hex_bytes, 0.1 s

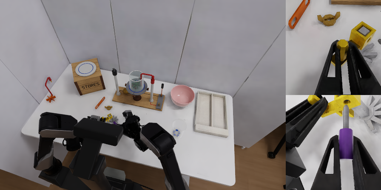R -155 901 453, -74 43 52, 66 63 42, 13. L -222 891 484, 21 31 93, 98 1 -22, 12. Camera 965, 0 81 59, 100 0 0

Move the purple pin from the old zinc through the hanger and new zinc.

8058138037FD7F6800FFF800800800800800800FFF
